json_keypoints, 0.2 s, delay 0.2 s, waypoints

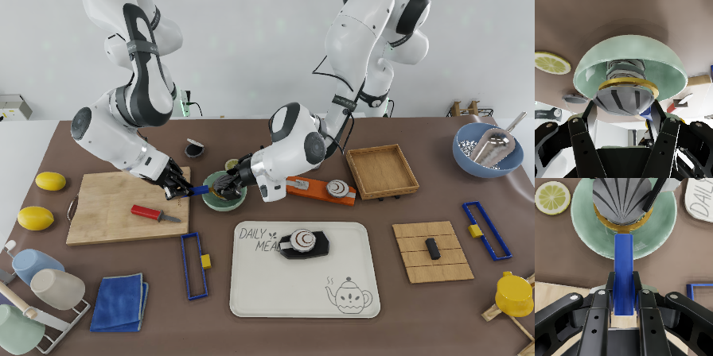R 502 -242 86, -9 49 -87, 98 21 1, 20. L 477 -140 84, -25 -65 -72, 93 -36 -1, 68. Camera 1044 -44 891, -58 3 -81, 3 100 1
{"right": {"points": [512.9, -300.3, 190.4, 482.5, -246.2, 85.8, 521.5, -238.0, 86.3]}, "left": {"points": [508.0, -62.6, 169.9, 518.4, -155.8, 83.2, 436.5, -124.6, 84.1]}}

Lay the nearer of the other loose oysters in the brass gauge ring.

{"right": {"points": [513.9, -300.0, 189.9, 493.1, -243.6, 85.5, 512.9, -239.5, 85.8]}, "left": {"points": [509.3, -63.7, 171.5, 501.8, -151.5, 86.7, 457.6, -135.1, 86.7]}}
